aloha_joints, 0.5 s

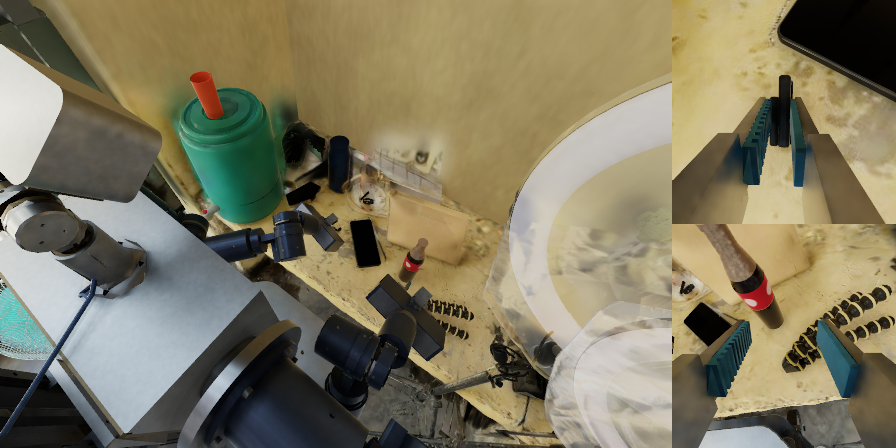R joints 93 -117 45 135 -46 -105 -159, 346 -285 752, 72 4 -69, -13 -97 -20, 46. L joints -101 -119 -48 74 -146 75 -30, 446 34 589, 55 -5 -84, -23 -97 -9, 12. Camera 38 -279 1427, 43 33 -84, 60 -80 0
[-1.763, -2.075, -0.845, 1.288, -2.541, 1.317, -0.531, 0.13, 1.619, -2.044, 0.792, 2.350, -0.798, -1.839, -2.768, 0.51]

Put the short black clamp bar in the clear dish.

[-2.013, -2.015, -0.996, 0.900, -2.416, 0.873, -0.854, 0.08, 1.619, -2.044, 0.792, 2.350, -0.798, -1.839, -2.768, 0.49]
